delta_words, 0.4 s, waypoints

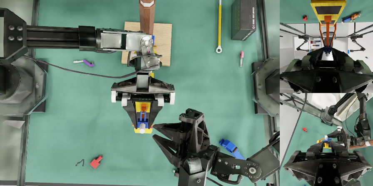R 27 539 -1, -81 49 31, 3 -50 87, 23. L -8 584 27, -3 52 -85, 100 -1 -4, 26. Camera 795, -3 98 17, 100 3 0

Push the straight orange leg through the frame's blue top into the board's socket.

R right 0 open 1 L left 1 near 1 tipaway 0 open 10
